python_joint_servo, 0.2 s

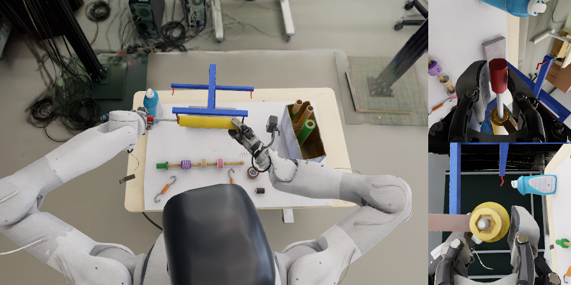R joints 25 -36 -55 -122 83 -34 -24, 486 -88 267, 78 62 0, 0 -1 -100, 43. L joints -26 -34 25 -111 -145 29 51, 509 223 272, 58 -5 -81, 81 -6 58, 21. Camera 8 -3 1213, 40 -1 -92, -2 -100 1
right.servo_j([0.430, -0.621, -0.966, -2.137, 1.450, -0.586, -0.427])
right.gripper.move(0.043)
left.servo_j([-0.451, -0.598, 0.428, -1.937, -2.534, 0.507, 0.896])
left.gripper.move(0.021)

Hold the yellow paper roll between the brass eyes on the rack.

right.gripper.move(0.000)
left.servo_j([-0.447, -0.633, 0.421, -1.941, -2.556, 0.479, 0.916])
left.gripper.move(0.015)
